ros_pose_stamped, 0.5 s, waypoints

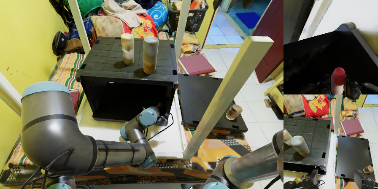R 389 -240 751, 45 -1 -89, 2 -100 2, 73. L 479 -103 93, 61 -19 -77, -54 61 -58, 29. Camera -27 -7 907, 62 -1 -79, -1 -100 1
right_pose: {position: {x: 0.3886, y: -0.2402, z: 0.7513}, orientation: {x: 0.973, y: 0.010, z: 0.230, w: 0.006}}
right_gripper: {position: 0.0726}
left_pose: {position: {x: 0.4794, y: -0.1033, z: 0.0932}, orientation: {x: -0.383, y: 0.860, z: -0.225, w: 0.252}}
left_gripper: {position: 0.0286}

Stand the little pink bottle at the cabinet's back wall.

right_pose: {position: {x: 0.3886, y: -0.2404, z: 0.7513}, orientation: {x: 0.973, y: 0.010, z: 0.229, w: 0.007}}
left_pose: {position: {x: 0.5548, y: -0.0415, z: 0.1162}, orientation: {x: -0.569, y: 0.711, z: -0.336, w: 0.239}}
left_gripper: {position: 0.0000}
